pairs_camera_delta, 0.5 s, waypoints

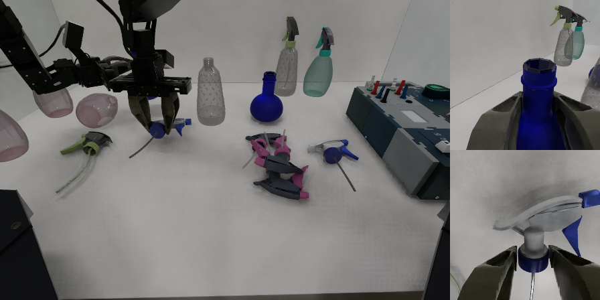R -142 -48 484, 1 85 52, 99 5 -10, 32. L -217 -212 585, 80 -32 50, 60 47 -65, 28. Camera 310, -1 -80 -60

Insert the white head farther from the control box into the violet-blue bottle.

R: position x=+12 y=-27 z=-32 rotation rx=+4.5 ry=-6.0 rz=+0.2 grip=-32 | L: position x=+4 y=+2 z=-4 rotation rx=+0.0 ry=+0.1 rz=+0.2 grip=-28
